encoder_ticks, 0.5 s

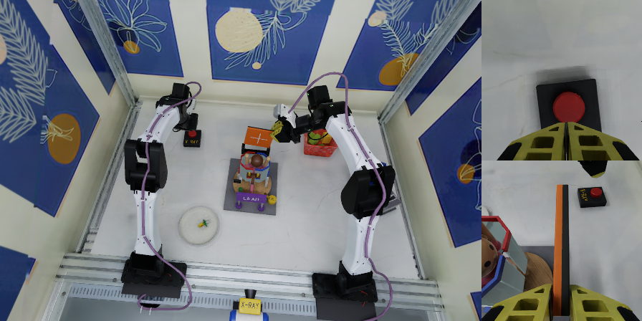R joints 16 124 120 -61 -52 -61, 442 -46 217, 4 83 -56, 100 -4 0, 10. L joints -2 131 115 -49 1 0, 551 279 87, 42 -3 -91, -6 -100 0, 0. Camera -119 40 946, 52 2 -85, 7 -100 2
2227,3463,3415,1351,1454,1359,10,2020,3542,3362,1494,2060,2053,0

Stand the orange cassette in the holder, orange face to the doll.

2249,3482,3410,1351,1513,1353,0,2020,3542,3362,1494,2060,2053,0
